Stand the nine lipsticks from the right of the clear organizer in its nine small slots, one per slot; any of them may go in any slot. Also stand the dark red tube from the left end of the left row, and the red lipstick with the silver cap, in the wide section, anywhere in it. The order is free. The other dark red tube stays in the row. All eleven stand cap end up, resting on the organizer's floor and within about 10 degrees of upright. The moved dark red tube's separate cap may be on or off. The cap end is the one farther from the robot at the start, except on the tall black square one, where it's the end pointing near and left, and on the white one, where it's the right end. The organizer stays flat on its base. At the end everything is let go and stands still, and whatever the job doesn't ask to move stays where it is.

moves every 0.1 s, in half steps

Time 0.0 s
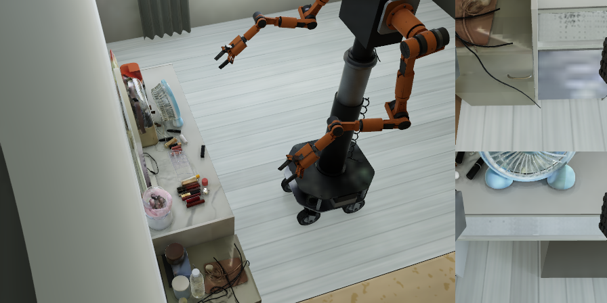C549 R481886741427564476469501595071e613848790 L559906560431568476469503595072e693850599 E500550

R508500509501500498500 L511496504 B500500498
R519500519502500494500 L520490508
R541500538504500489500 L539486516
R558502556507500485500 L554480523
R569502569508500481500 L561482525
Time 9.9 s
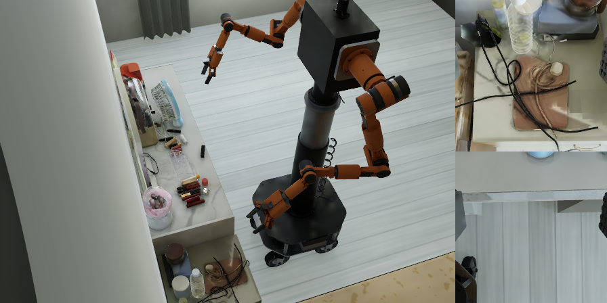C549 R465886708461591488471500596071e563844740 L520900490431568476470503595072e653849529 E500550

B517512500
B517512500
B517512500
B516512500
B516512500
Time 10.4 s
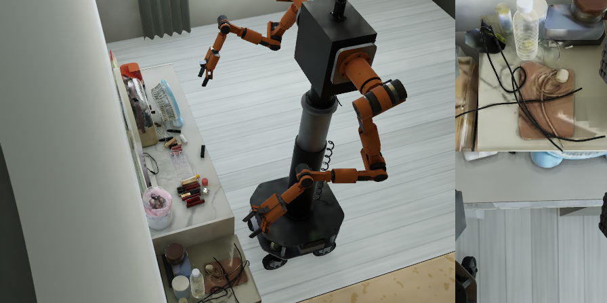C549 R461886702461591488471500596071e559844735 L516900485431568476470503595072e649849524 E500550

B516512500
B516512500
B517512500
B517512500
B517512500
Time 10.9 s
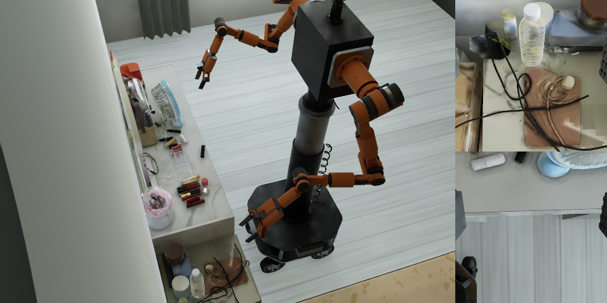C549 R457886697461591488471500596071e555844730 L512900480431568476470503595072e645849519 E500550

B517512500
B516512500
B516512500
B516512500
B516512500
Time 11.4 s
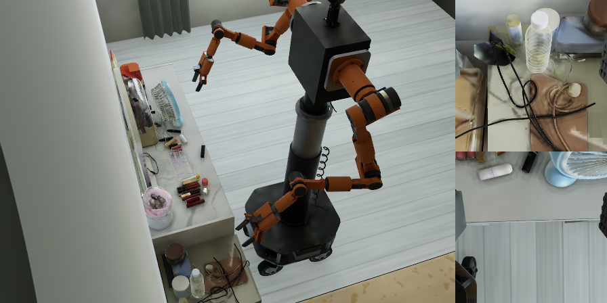C549 R454886692461591488471500596071e551844725 L509900475431568476470503595072e641849514 E500550

B517512500
B517512500
B517512500
B517512500
B516512500
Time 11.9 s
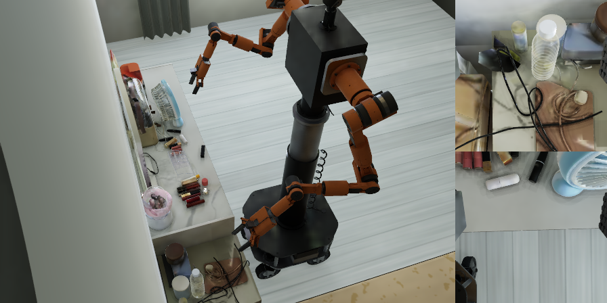C549 R450886687461591488471500596071e547844720 L505900470431568476470503595072e638849509 E500550

B516512500
B516512500
B516511500
B517511500
B517512500
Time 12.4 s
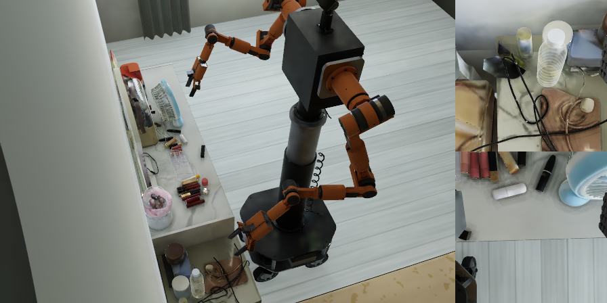C549 R446886682461591488471500596071e544844715 L501900465431568476470503595072e634849504 E500550

B517512500
B516512500
B516512500
B516512500
B516512500
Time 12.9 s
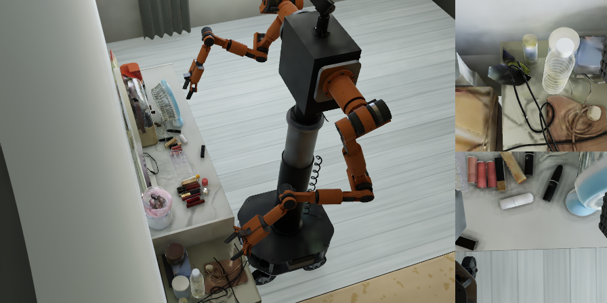C549 R442886677461591488471500596071e540844710 L497900460431568476470503595072e630849499 E500550

B517512500
B517512500
B517512500
B517512500
B516512500
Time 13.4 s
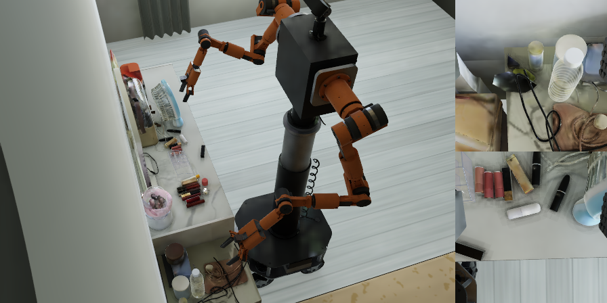C549 R438886672461591488471500596071e536844705 L493900455431568476470503595072e626849493 E500550

B516512500
B516512500
B516512500
B517512500
B517512500
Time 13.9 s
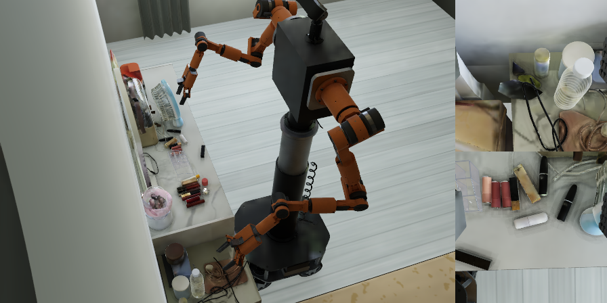C549 R435886667461591488471500596071e532844700 L490900450431568476470503595072e623849488 E500550

B517511500
B517511500
B516512500
B512509500
B508506500
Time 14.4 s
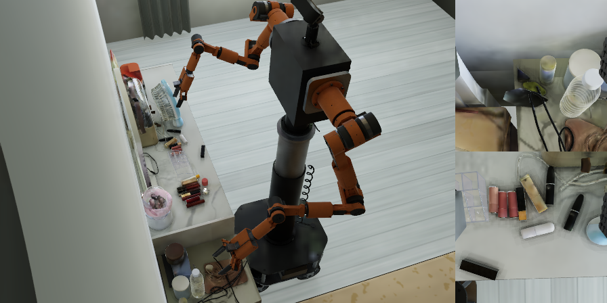C549 R431886663461591488471500596071e529844695 L486900445431568476470503595072e619849484 E500550

B504504500
hold
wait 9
R500514500e502514501 L500514500e500514500
R500528500e502528501 L500526500e500528500
R500534500e502536501 L500534500e500536500
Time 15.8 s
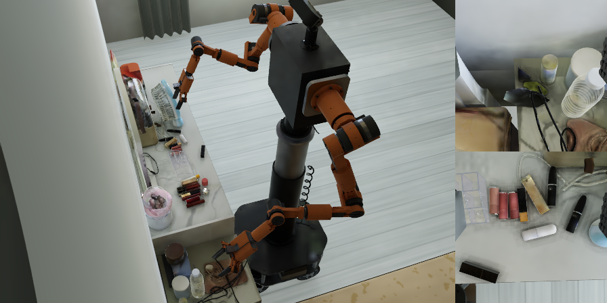C549 R431889662461591488471500596071e528847694 L486903445431568476469503595072e619852483 E500550

R500536500e502536501 L500536500e500536500
R500536500e503536499 L500536500e500536500
R502536501e503538499 L500536500e500536500
R500536500e502538501 L500536500e500536500
R500536500e502536501 L500536500e500536500
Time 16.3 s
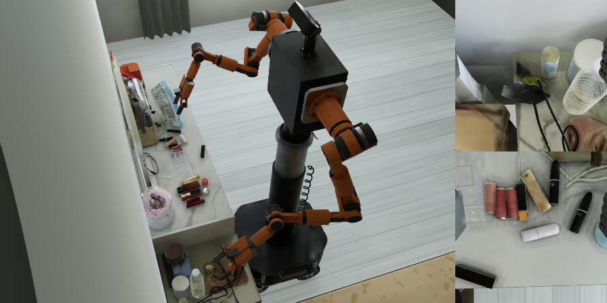C549 R431898662461591488471500596071e528856694 L486912445431568476469503595072e619861483 E500550

R500536500e502536501 L500536500e500536500
R500536500e502536501 L500536500e500536500
R500536500e502536501 L500536500e500536500
R500536500e502536501 L500536500e501536498
R500536500e502538501 L500536500e501538498
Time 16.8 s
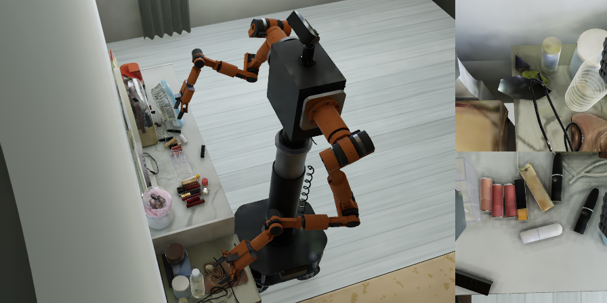C549 R431906662461591488471500596071e528865694 L486921445431568476469503595072e619869483 E500550

R502536501e502536501 L500536500e500538500
R502536501e504536501 L500536500e500536500
R500536500e502536501 L500536500e500536500
R500536500e502536501 L498536499e498536499
R500536500e502536501 L498536499e498536499
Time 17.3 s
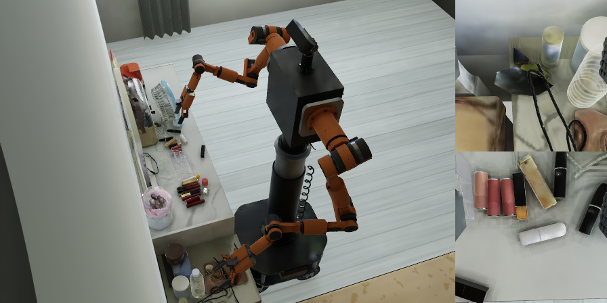C549 R431915662461591488471500596071e528874694 L486930445431568476469503595072e619878483 E500550

R500536500e502536501 L500534500e500536500
R500536500e502536501 L500536500e500536500
R500536500e502536501 L500536500e500536500
R500536500e502538501 L499536502e500536500
R500536500e502536501 L500536500e500536500
